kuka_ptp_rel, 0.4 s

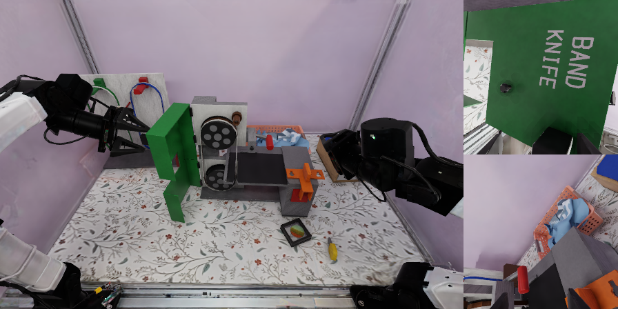R joints 45 55 51 -20 30 71, 285 -244 295, 93 18 -31, -17 -56 -81, 49. L joints -3 85 89 -72 61 -26, 284 237 318, 14 -88 -45, 5 -44 89, 66. Camera -174 6 647, 77 1 -64, 0 -100 -1

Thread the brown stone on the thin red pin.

R: GRIP(49.2)
L: PTP_REL {A1 4.70, A2 0.61, A3 1.53, A4 -0.84, A5 -2.95, A6 13.05}
L: GRIP(66.1)
